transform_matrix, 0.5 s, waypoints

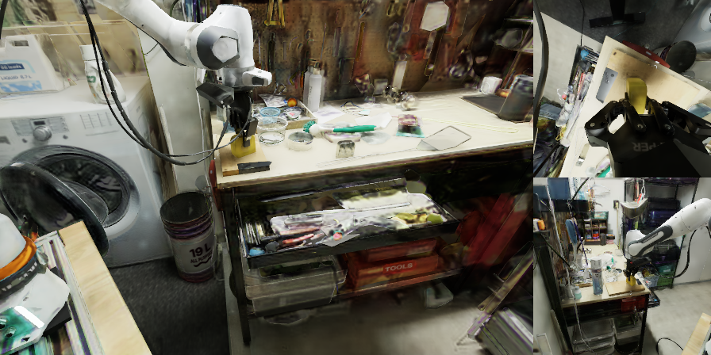R 598 12 64, 0 0 -100, 12 99 0, 34. Camera 164 -584 413, 55 62 -55, 74 -67 -2
matrix: -0.993 0.117 -0.001 0.598 0.117 0.993 0.001 0.012 0.001 0.001 -1.000 0.064; gripper: 0.034

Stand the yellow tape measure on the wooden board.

matrix: -0.993 0.120 -0.007 0.599 0.120 0.993 0.006 0.012 0.008 0.005 -1.000 0.064; gripper: 0.059
